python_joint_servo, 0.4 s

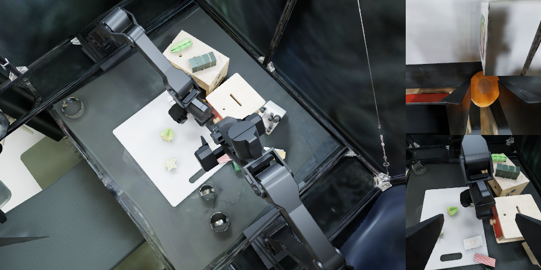R joints -1 69 74 -45 0 -1, 42 -127 302, 9 77 -64, 99 -11 1, 86. L joints 3 128 94 -53 -17 101, 114 49 19, 30 -2 -95, 3 100 -1, 25. Camera -137 -273 1061, 18 20 -96, 76 -65 0
right.servo_j([-0.011, 1.197, 1.291, -0.784, 0.003, -0.013])
right.gripper.move(0.086)
left.servo_j([0.057, 2.226, 1.646, -0.927, -0.302, 1.758])
left.gripper.move(0.025)

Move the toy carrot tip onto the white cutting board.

left.servo_j([0.040, 2.183, 1.699, -1.028, -0.303, 1.741])
left.gripper.move(0.019)
